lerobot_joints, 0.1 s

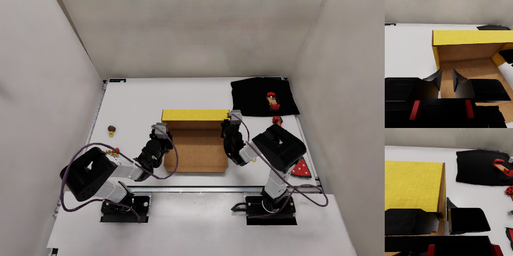R joints 35 102 26 60 34 9, 375 -152 78, 98 0 -21, 0 -100 0, 8. L joints -43 80 13 56 -33 -10, 301 142 112, 97 -16 -15, -15 -99 6, 29. Camera -209 2 946, 54 2 -84, 1 -100 -2
{"right_j1.pos": 35.4, "right_j2.pos": 102.3, "right_j3.pos": 26.4, "right_j4.pos": 60.4, "right_j5.pos": 34.3, "right_j6.pos": 9.1, "right_grip.pos": 10, "left_j1.pos": -42.5, "left_j2.pos": 79.9, "left_j3.pos": 12.6, "left_j4.pos": 56.2, "left_j5.pos": -33.1, "left_j6.pos": -9.7, "left_grip.pos": 34}

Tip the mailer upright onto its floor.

{"right_j1.pos": 35.4, "right_j2.pos": 102.3, "right_j3.pos": 26.4, "right_j4.pos": 60.4, "right_j5.pos": 34.3, "right_j6.pos": 9.1, "right_grip.pos": 0, "left_j1.pos": -48.1, "left_j2.pos": 72.8, "left_j3.pos": 13.2, "left_j4.pos": 38.3, "left_j5.pos": -32.5, "left_j6.pos": -15.8, "left_grip.pos": 35}
